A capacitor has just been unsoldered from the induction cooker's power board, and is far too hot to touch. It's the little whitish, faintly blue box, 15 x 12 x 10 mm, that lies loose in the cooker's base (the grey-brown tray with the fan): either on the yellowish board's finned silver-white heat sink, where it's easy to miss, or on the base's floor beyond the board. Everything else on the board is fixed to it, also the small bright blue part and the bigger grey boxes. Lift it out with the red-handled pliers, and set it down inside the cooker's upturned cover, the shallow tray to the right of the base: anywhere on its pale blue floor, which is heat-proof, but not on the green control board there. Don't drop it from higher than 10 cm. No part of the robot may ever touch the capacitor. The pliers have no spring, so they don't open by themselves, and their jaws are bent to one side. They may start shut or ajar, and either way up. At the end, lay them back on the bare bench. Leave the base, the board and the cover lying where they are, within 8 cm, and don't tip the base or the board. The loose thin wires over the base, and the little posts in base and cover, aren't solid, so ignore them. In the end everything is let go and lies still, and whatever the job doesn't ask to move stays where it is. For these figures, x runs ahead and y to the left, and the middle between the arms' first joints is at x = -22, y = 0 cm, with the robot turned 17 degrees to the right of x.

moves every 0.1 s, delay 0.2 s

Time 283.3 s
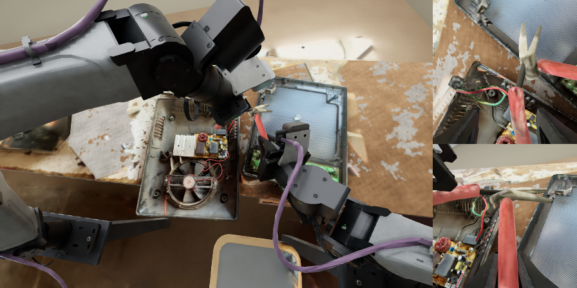C568 R524601294470535589595522523014 L508589310536588532545513412045

R509501503500505499490 L500492499
R507502502500503499490 L501492500
R503501501 L501492500
L501492500
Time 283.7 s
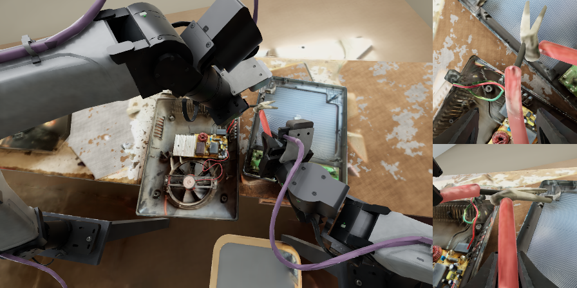C568 R526600296476533591596520518014 L507589309535589530548510413045

L501494500
L501497500
hold
hold
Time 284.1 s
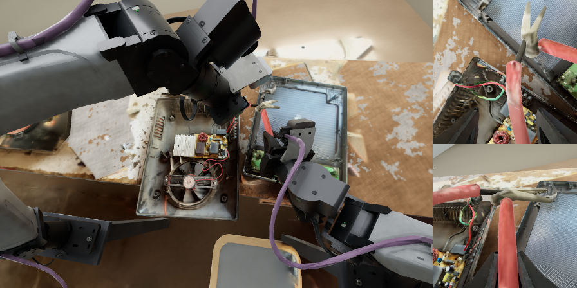C568 R527600296477533592597520516014 L507587309536588531548510413045

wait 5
L502506499502497501500
L503510498502494501500
L501511499502493502500
L500514497502492503495
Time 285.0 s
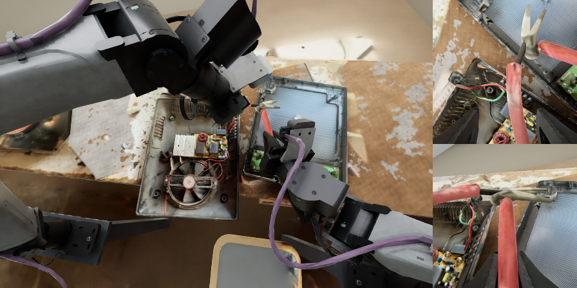C568 R527600296477533592597520516014 L508587309537587532549511413045

L499516499502491503495
L498519500502490504500
L498518501501491504500
L498518503501493504495
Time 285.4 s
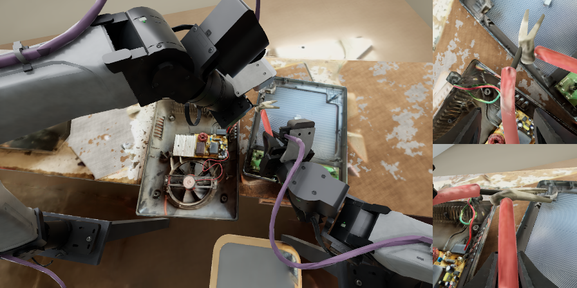C568 R527600296477533591597520517014 L509587308536587535552512416041

L499521504500495504495
L499521504500496504492
L499522504500497504495
L498523503500497504491
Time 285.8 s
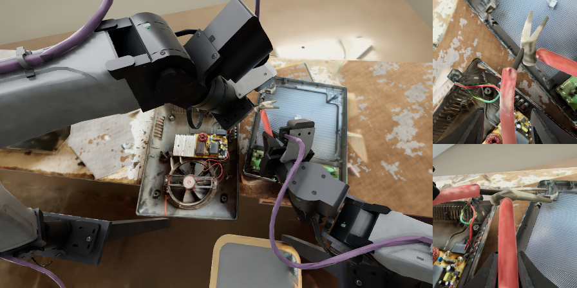C568 R527600296477534591596520517014 L509587308534586538557513419036

L498523503499497505493
L497523502499497505500
L497522502499498505500
L497520501499498505500
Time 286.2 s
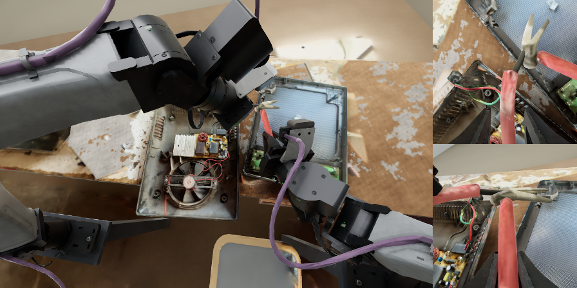C568 R527600296477534591596520517014 L510588308535585539557513419026

L498515500499499504500
L498508500500499502475
L499503499500500501475
L499500499500500501487
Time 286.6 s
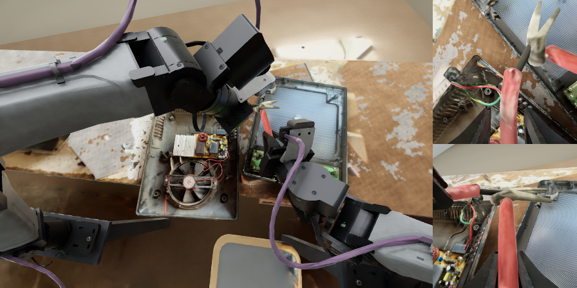C568 R527600296477534591596520517014 L509593309531587539558515420020

L499499499500500501487
L499499499500500501487
hold
hold
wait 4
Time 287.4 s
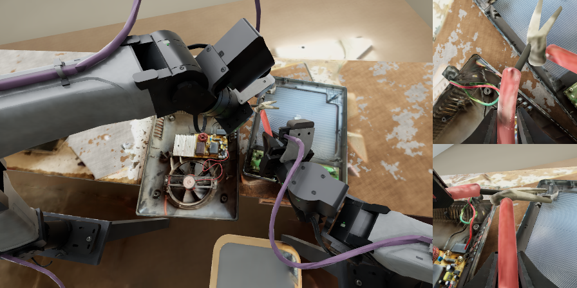C568 R526600296477534591596520517014 L509593309530587539559515421015

R501500500500501500528
R502500500500501500528
R502501500500501500521
R502505499 L505494502501501496490
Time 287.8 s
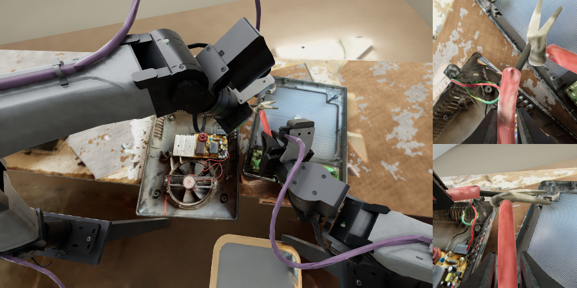C568 R526599296476532592596521517029 L508594308528588538559516421015

R502506499498500498500 L507489504502501495490
R502506498498500498500 L507489504502500494490
R504503490498500498500 L506490503502500495490
R506500482498500498500 L505490502501500495490
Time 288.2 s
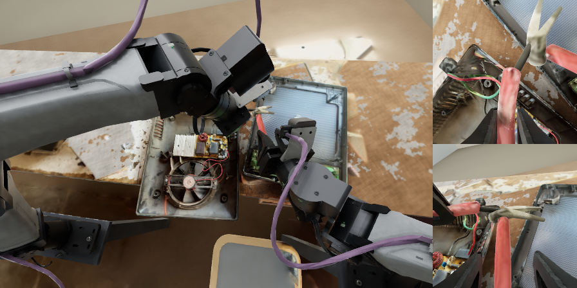C568 R526598297476531592596522517040 L507596308526589537558517420015

R510495471498500498508 L503492501501500497490
R510490462499500498508 L501493500
R509495471 L500494499
R514495473498501497500 L491494507500497498490
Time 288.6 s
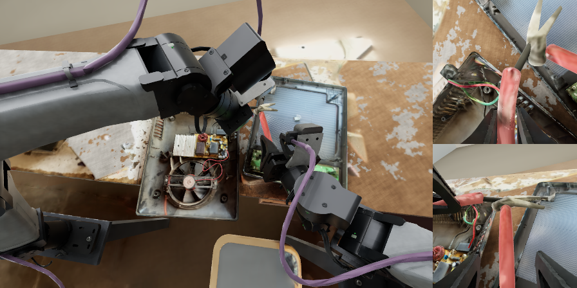C568 R528596291476531592596523517046 L509595309529588539558516420015

R520496472497502496500 L482493515500495497490
R519496472498501496500 L481494516500495498490
R520493473498501496500 L474493526501492497490
R524496475497501494500 L471495531501490497490
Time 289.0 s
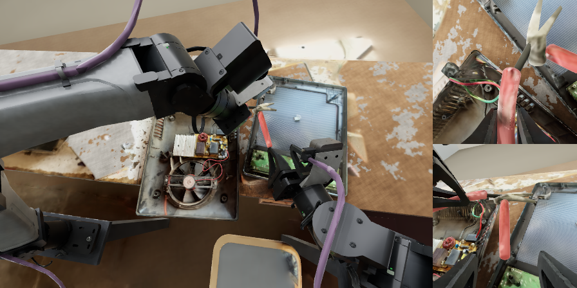C568 R530592283476531592596523517048 L508595308529588538558515420015

R527495473497501494500 L467497532501489497490
R521500481497501494500 L465496533501488497490
R514509489497501493500 L465495532501488496490
R508517496496501491500 L465495531501488496490
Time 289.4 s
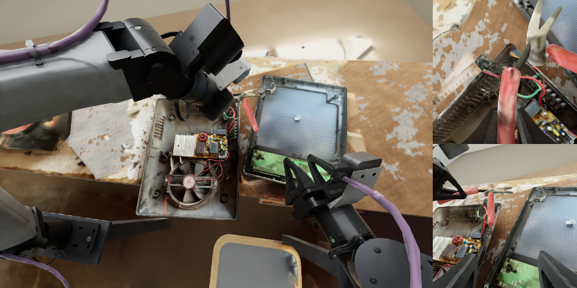C568 R536584274474528592595527518048 L498593318527587542566515427015

R504515497497500493500 L464495529501488496490
R502511497498500495500 L462497528501488496490
R502509497499500496500 L462498526501488496490
R502507498499500497500 L461498524501488496490
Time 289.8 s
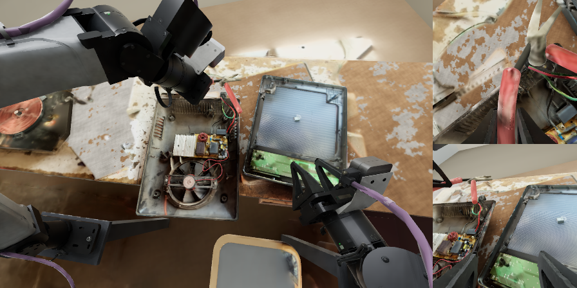C568 R539585273476531592596524517048 L486592328524586546575514435015

R501504499 L461498523501488496490
L460498522501488496490
L459499521502488496490
L458500519502488496490
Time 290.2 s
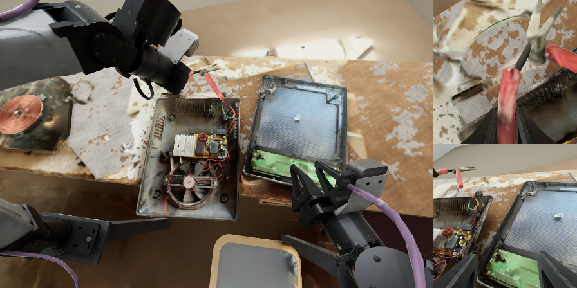C568 R539587272477533592596521516048 L473593335520585549583512445015

L458501518502488496490
L458501516502488496490
L458501515502488496490
L457502513502488496490
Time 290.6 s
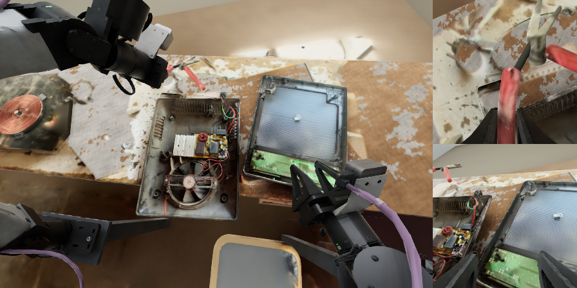C568 R539587272478533592597521516048 L458593340515584552589511456015

L457503512503488496490
L457504510503488496490
L457504509503488496490
L457505507503488496490
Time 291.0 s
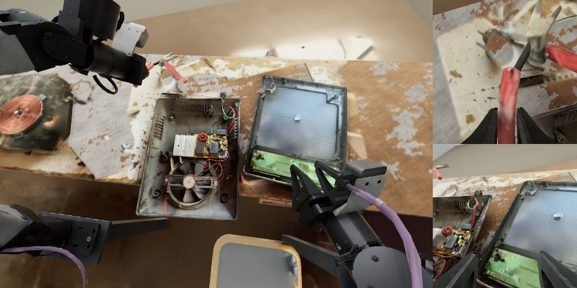C568 R539587272478533592597521516048 L444594343511583555594510467015

L457505506503487496490
L457506505503487496490
L457507503504488496490
L457508501504488496490
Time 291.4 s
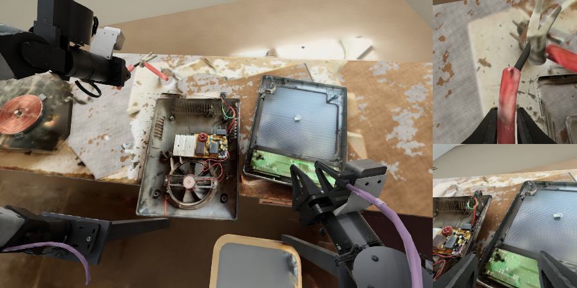C568 R539587272478533592597521516048 L429597344505582557598508479015

L457508499504488497490
L458507498504487497490
L459508497505487497490
L458509495505487497490
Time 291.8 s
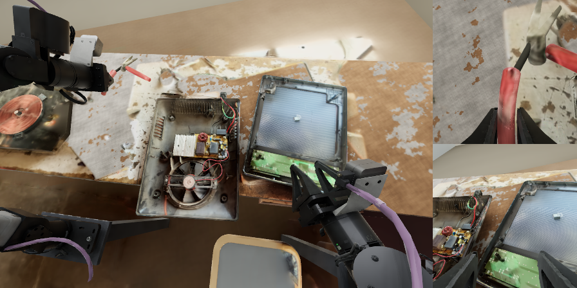C568 R539587272478533592597521516048 L415600342499581559599507492015

L458510493504487497490
L458510492505487497490
L460510491505487497490
L461513489505488497490
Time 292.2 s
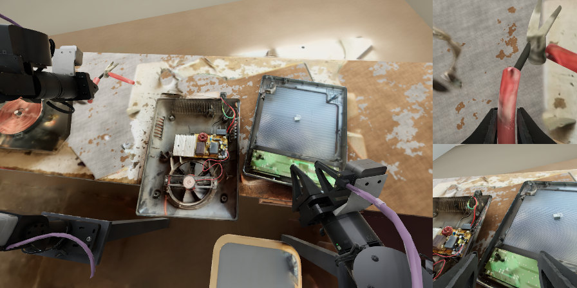C568 R539587272478533592597521516048 L401603339492580560600505506015

L462514488505488497490
L466514489505489498490
L472520492505490498490
L476526495505492498490
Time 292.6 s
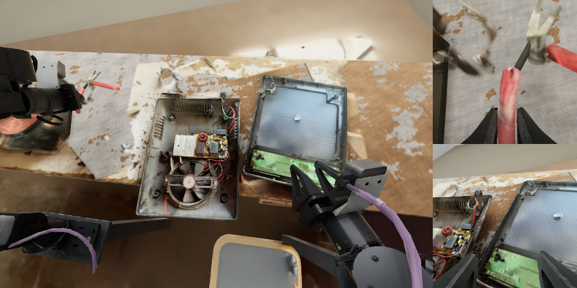C568 R539587272478533592597521516048 L388608333486578560598503519015

L484531499504494498490
L491536503503496499490
L497534506502498499490
L498529506
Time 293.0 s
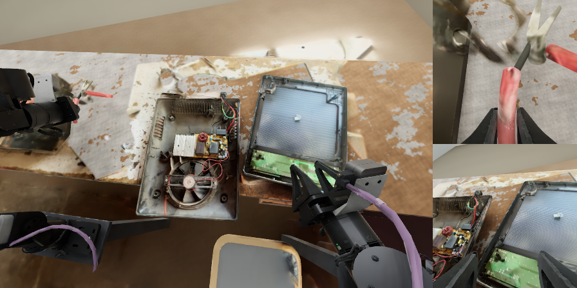C568 R539587272478533592596521516048 L381616329482577561596502526015

L498520507503499499490
L498516506503499499490
L498513504
L498511501
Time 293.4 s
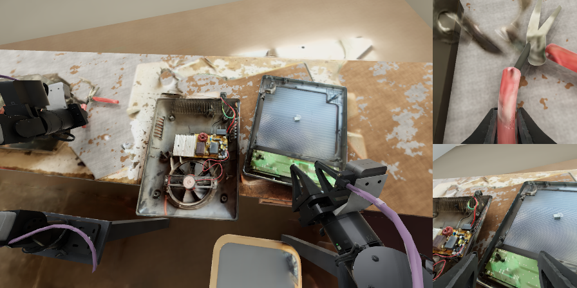C568 R539587272478533592596521516048 L381623330482576562596502527015

L498510500
L498510499
L498511497498499499521
L498512497498499499521
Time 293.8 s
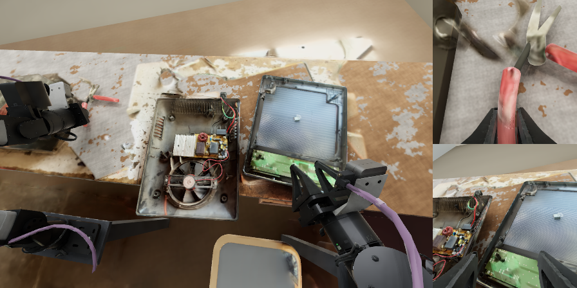C568 R539587272478533592596521516048 L381624331482575564596501527015

L498511496498499499517
L499512493496499499500
L500511492495499499500
L501507494496500500500
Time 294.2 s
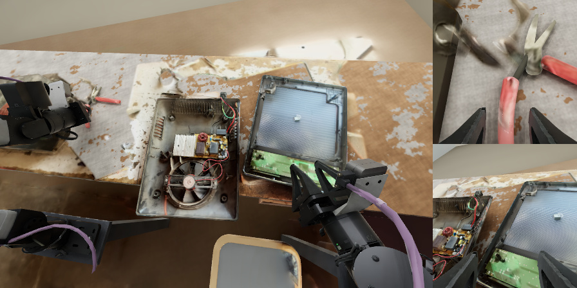C568 R539587272477533592596521516048 L380624332482573565596500527034

L501499493497500500500
L501492492
L502478491498500500505
L502466492500500500505
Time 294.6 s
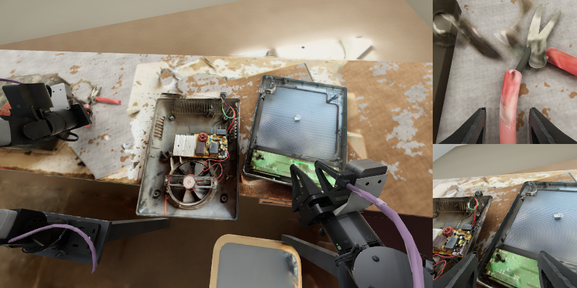C568 R539587272477533592596521516048 L380626331482575563596500528034

L502466494
L503470495499500500507
L503476496498500501507
L503477497
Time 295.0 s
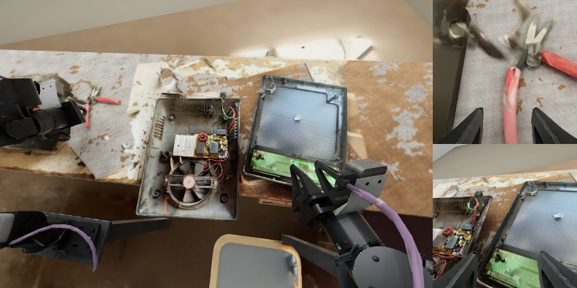C568 R539587272477533592596521516048 L381618329482575564596500528040

L502477498
L501478499
L501479500
L502480501
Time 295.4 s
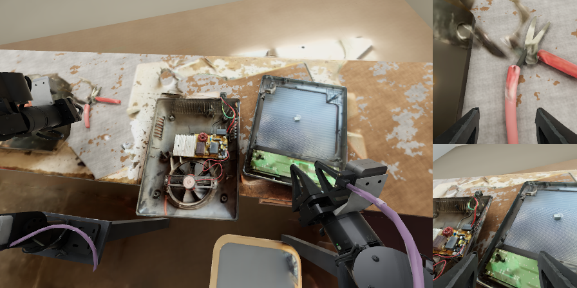C568 R539587272477533592596521516048 L381614327482577562596500528044

L502479502
L502478502
L501479503503500501500
L501482503503500501500
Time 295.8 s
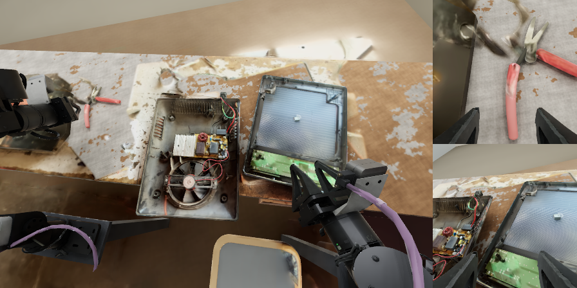C568 R539587272477533592596521516048 L381612326482578561596500528044

L501485504
L501486504
L501485505503501502500
L501485506503501502500
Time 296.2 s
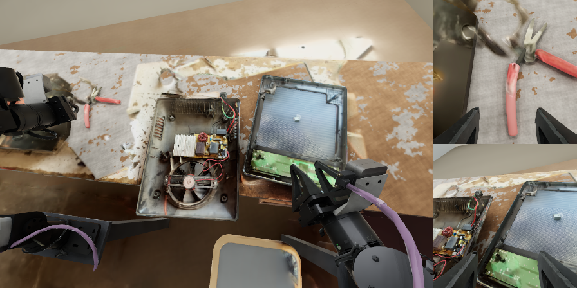C568 R539587272477533592596521516048 L381610325482578560596500529044

L501487506503500502500
L501492503
hold
hold
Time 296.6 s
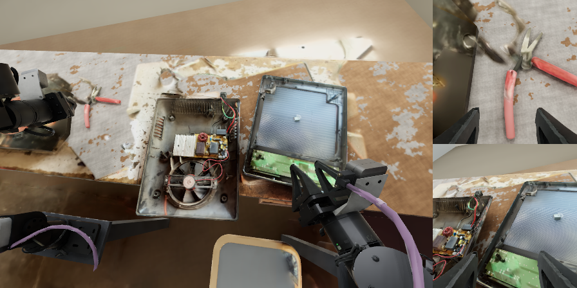C568 R539587272477533592596521516048 L381607327482576562596500528044

hold
hold
hold
hold
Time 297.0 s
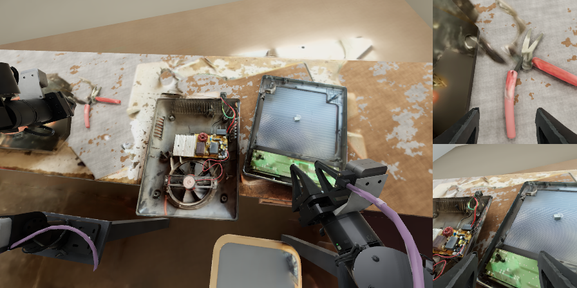C568 R539587272477533592596521516048 L381607327481576562596501529044

hold
hold
hold
hold
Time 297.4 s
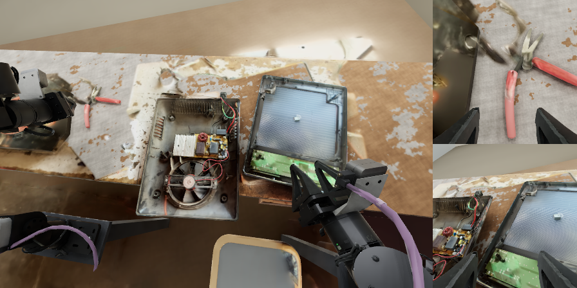C568 R539587272477533592596521516048 L381607327481576562596501529044

hold
hold
hold
hold
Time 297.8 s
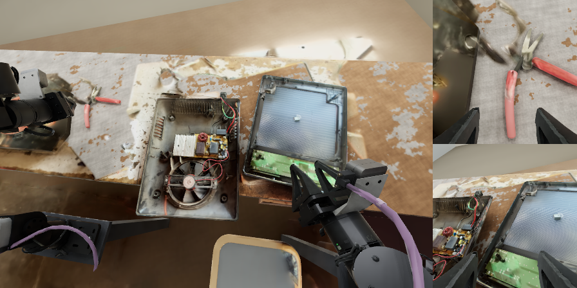C568 R539587272477533592596521516048 L381607327481576562596501529044

hold
hold
